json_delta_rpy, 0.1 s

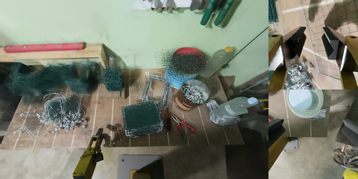R 425 -458 214, 0 1 -100, 4 -100 -1, 91. L 340 232 31, 74 -2 -68, -68 2 -74, 28. Camera 309 41 663, 42 2 -91, 1 -100 -2

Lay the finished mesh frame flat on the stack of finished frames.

{"left": {"position": {"x": -1.2, "y": 0.5, "z": -0.1}, "grip": 0.33}}
